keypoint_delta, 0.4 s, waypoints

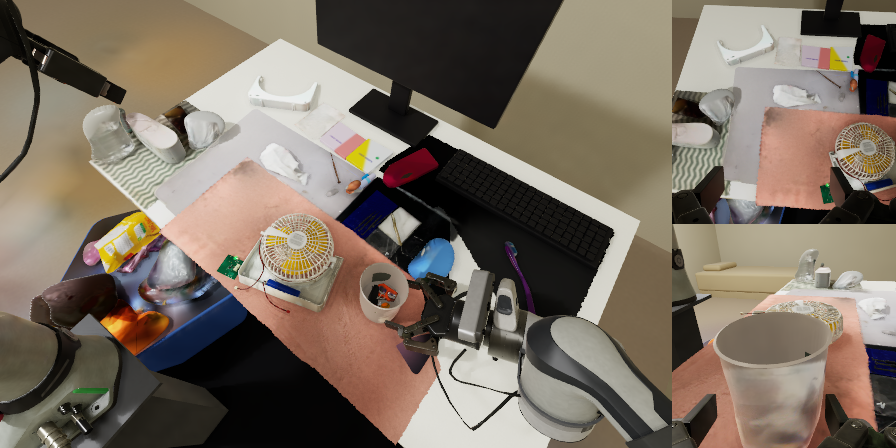R 113 653 214, -86 32 39, 42 1 91, 88. L -325 306 409, 29 86 42, 82 -1 -57, 88. Camera 715, 0 86 52, 100 0 0

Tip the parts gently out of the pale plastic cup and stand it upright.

R468518517500497505503497503
